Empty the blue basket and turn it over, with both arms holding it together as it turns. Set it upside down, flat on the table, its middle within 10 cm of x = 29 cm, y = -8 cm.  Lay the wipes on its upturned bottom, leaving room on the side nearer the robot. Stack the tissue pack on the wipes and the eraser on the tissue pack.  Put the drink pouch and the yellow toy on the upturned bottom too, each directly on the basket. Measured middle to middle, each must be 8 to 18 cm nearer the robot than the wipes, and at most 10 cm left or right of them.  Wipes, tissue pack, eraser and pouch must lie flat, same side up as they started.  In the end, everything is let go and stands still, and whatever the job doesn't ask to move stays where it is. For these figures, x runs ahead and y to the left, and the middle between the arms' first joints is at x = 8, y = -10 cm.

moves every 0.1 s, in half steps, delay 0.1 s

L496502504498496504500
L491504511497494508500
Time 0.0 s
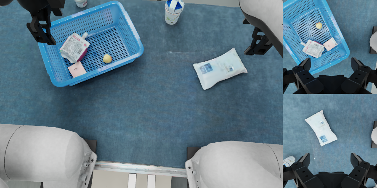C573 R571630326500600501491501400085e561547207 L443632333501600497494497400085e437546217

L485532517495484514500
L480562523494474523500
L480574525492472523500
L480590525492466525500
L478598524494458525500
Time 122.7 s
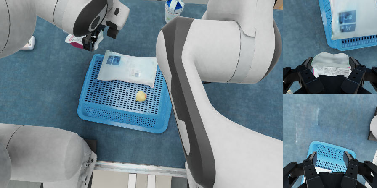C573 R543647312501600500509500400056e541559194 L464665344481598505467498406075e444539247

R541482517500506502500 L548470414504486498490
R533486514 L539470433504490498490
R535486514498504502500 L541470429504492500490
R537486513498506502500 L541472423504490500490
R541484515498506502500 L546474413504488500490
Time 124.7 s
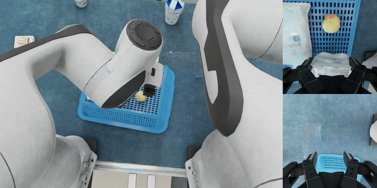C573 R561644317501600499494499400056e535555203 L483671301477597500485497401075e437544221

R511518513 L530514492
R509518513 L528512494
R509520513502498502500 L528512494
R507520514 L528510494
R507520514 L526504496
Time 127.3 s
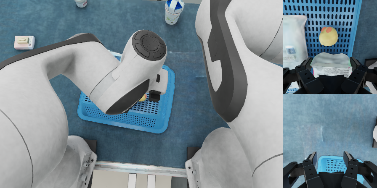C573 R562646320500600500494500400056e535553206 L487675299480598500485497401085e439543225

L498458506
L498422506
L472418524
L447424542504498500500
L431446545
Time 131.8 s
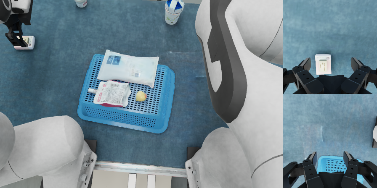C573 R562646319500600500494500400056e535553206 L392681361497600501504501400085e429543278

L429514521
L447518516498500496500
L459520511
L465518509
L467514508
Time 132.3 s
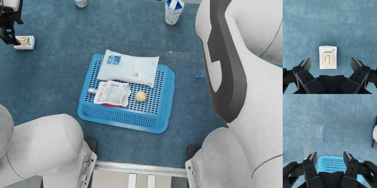C573 R562646319500600500494500400056e535553206 L385686364500600500505500400085e425547285

L467510508
L467506508
L467504508
L467504508
L470500506
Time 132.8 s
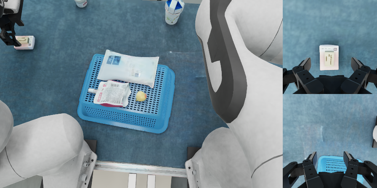C573 R562646319500600500494500400056e535553206 L383689365500600499505499400085e423549288

L472496504
L476492504
L476488502
L476488502
L478488502
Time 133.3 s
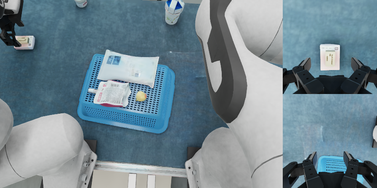C573 R562646319500600500494500400056e535553206 L382690365500600499505499400085e422550289

L480488499
L486492499
L494494498
L500496498
L504496498
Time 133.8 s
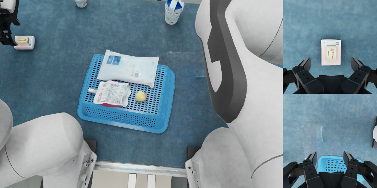C573 R562646319500600500494500400056e535553206 L379689366500600500505500400085e422549289

L504496498
L504496498
L504496498
L504496498
L504498498
L504500496
L504500496
L502500496
L502500496
L500500496
L500500496
hold
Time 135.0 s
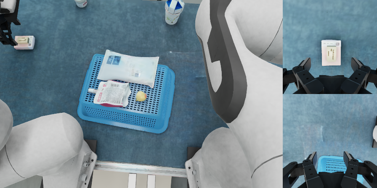C573 R562646319500600500494500400056e535553206 L379689365500600500505500400085e422549289

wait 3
L502516500500496498487
L502534500498496498487
L502550500500496498490
L500560504
L499564508
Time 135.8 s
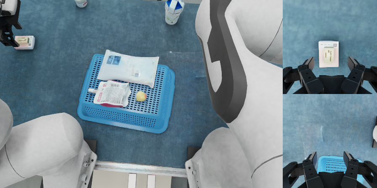C573 R562646319500600500494500400056e535553206 L380692364500600498505498400072e421550290

L497558512
L497550514
L497542516
L497536518
L497534520
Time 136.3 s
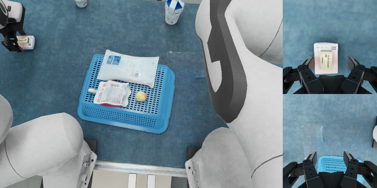C573 R562646319500600500494500400056e535553206 L380699363500600498505498400072e420553294

L497534520
L499534520
L500530522
L500526522
L500522522
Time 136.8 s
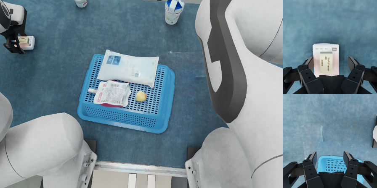C573 R562646319500600500494500400056e535553206 L380702362500600498506498400072e419554296

L498518522
L498516522
L497514518
L497512512
L496508506
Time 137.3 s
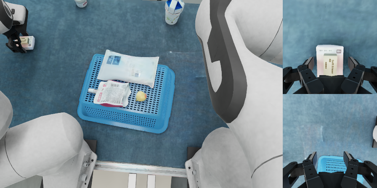C573 R562646319500600500494500400056e535553206 L380704365500600500507500400072e418556298

L496502502
hold
L500496498
L502496498
L504496498
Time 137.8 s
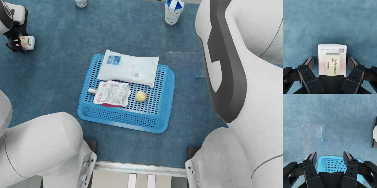C573 R562646319500600500494500400056e535553206 L379704366500600500506500400072e417557299

L504496498
L502496498
L502496498
L502496496
L502496496
L502496496
L502496496
L502496496
L502498496
L502498496
L502500496
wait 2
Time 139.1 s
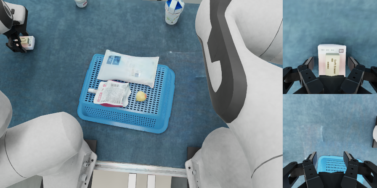C573 R562646319500600500494500400056e535553206 L380704365500600500506500400072e418556298

hold
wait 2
L500500500498500500460
L500498500498500500460
L500498500498500500460
L500498500498500500460
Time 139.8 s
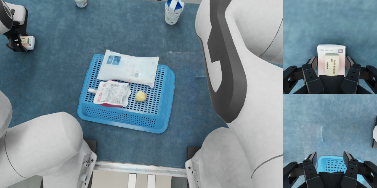C573 R562646319500600500494500400056e535553206 L380704365501600500506500400052e418556298

L500498500498500500460
L498498500498500500460
L498462502500500502460
L496426502500498502460
L510384497500500502490
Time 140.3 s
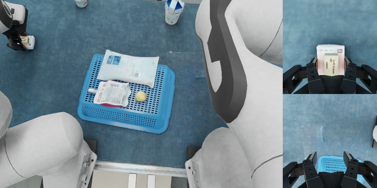C573 R562646319500600500494500400056e535553206 L380701365501600499506499400048e419554295

L523356490500502502490
L562362474500506502490
L595380455500506502490
L610420446500506502490
L610450444
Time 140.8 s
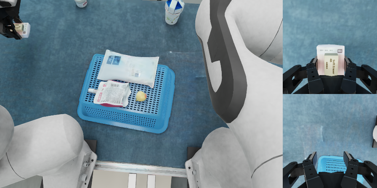C573 R562646319500600500494500400056e535553206 L390678364501600499503499400048e427545280

L603470447500504502490
L573482459
L569486461502504504490
L572488463
L582488462502504504490
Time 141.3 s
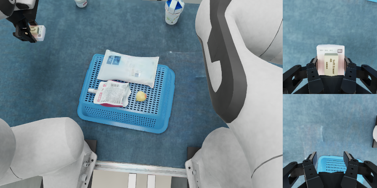C573 R562646319500600500494500400056e535553206 L407674356502600499500499400048e434540268

L568488469
L570488469502504504490
L572486469
L580486466502504504490
L566488471
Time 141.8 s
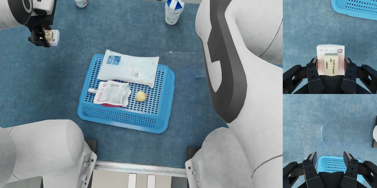C573 R562646319500600500494500400056e535553206 L421673351501600498497498400048e437539260

L570488469
L574488467502502502490
L586486464
L572488471502502500490
L574488471
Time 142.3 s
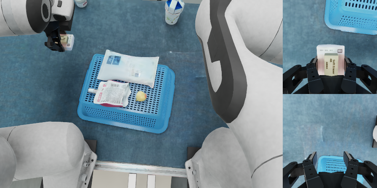C573 R562646319500600500494500400056e535553206 L435671346500600498494498400048e440538253

L576488469504502500490
L586488466
L570488471
L572488471502502500490
L574488471
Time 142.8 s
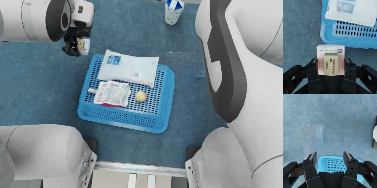C573 R562646319500600500494500400056e535553206 L449670341500600499491499400048e442539246

L584488468502502500490
L570490473
L572490471
L574488471502502500490
L584488468
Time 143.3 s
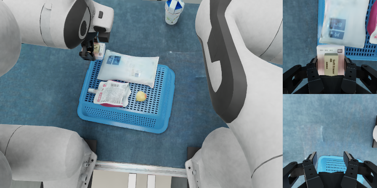C573 R562646319500600500494500400056e535553206 L463668336500600498489498401048e443539241

L570490473
L572490473504502500490
L572492473
L574492473
L570492475502500500490
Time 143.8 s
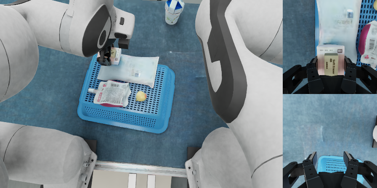C573 R562646319500600500494500400056e535553206 L477666330500600499486499401048e443540237

L549494485
L539502491
L532510494
L532516496
L532518498500500498490
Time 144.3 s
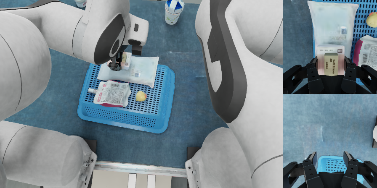C573 R562646319500600500494500400056e535553206 L484667327499600499485499401048e444540237

L532520500
L532520504
L532520506
L532520506
L530518506
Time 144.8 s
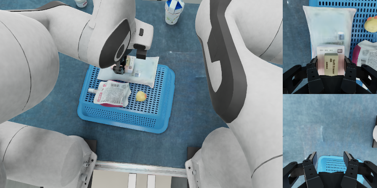C573 R562646319500600500494500400056e535553206 L487669325499600499484499401048e444540238

L527514508
L523510508
L521508511
L519506511
L519506511
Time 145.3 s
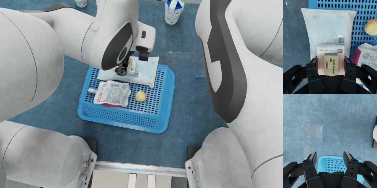C573 R562646319500600500494500400056e535553206 L488670325499600498484498401048e445540240

L519506511
L517506509
L511504507
L504502506
L498500504
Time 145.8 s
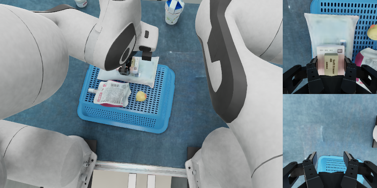C573 R562646319500600500494500400056e535553206 L491671326501600499485500401048e445539242

L496498502
L494498502
L496498500
hold
hold
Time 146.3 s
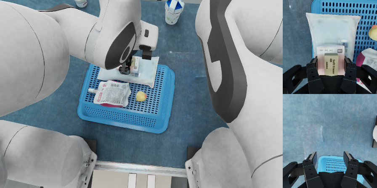C573 R562646319500600500494500400056e535553206 L490671326501600499486499401048e446539242

hold
L498498498500502502530
L498498498500502502530
L498496500500502500530
L496496500500500500523
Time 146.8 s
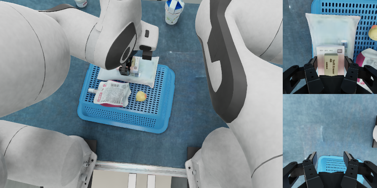C573 R562646319500600500494500400056e535553206 L490671326501600499485500401063e446539241

L496462500500500500515
L496428498500500500507
L472400504
L447382512500498500500
L415386518500496500500
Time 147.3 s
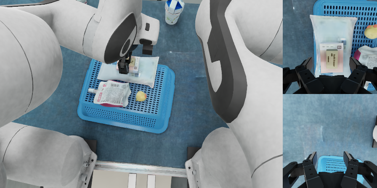C573 R562646319500600500494500400056e535553206 L489661327500600499486499401078e444541234

L391394522500494500500
L377404525500494500500
L373410525500494502500
L373414525498494502500
L375416525498494502500
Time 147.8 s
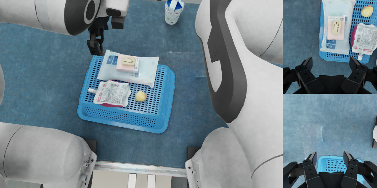C573 R562646319500600500494500400056e535553206 L468642333501600501492501400078e441544222

L407448517
L438480508
L466506500
L478518498
L478522498
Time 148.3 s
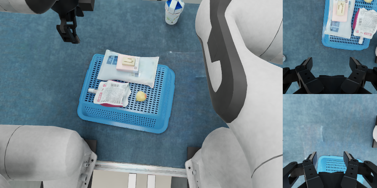C573 R562646319500600500494500400056e535553206 L457635336501600501494502400078e441545219

L476524500
L474526502496500500500
L478522504
L482518503
L486516503
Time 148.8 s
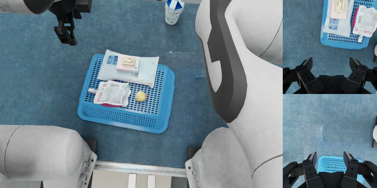C573 R562646319500600500494500400056e535553206 L455637336501600499495499400078e441545220

L488514503
L490512503
L490512503
L492512503
L496508502
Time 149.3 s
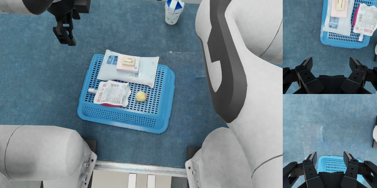C573 R562646319500600500494500400056e535553206 L453638336500600499495499400078e441545221

L500504500
L504500500
L504498500
hold
hold
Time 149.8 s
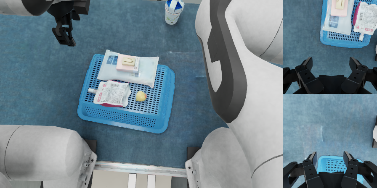C573 R562646319500600500494500400056e535553206 L453639336500600499494499400078e441544221

hold
hold
hold
hold
hold
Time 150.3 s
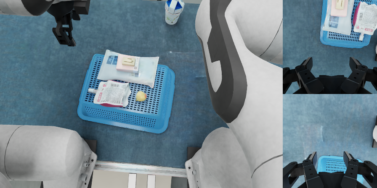C573 R562646319500600500494500400056e535553206 L453639336500600499494499400078e440544221

hold
hold
hold
hold
hold
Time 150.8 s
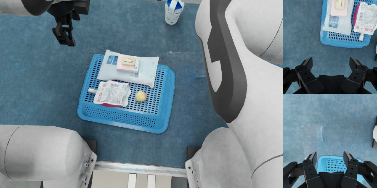C573 R562646319500600500494500400056e535553206 L453639336500600499494499400078e440544221

hold
hold
hold
hold
hold
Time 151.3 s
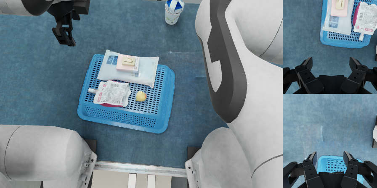C573 R562646319500600500494500400056e535553206 L453639336500600499494499400078e440544221

done
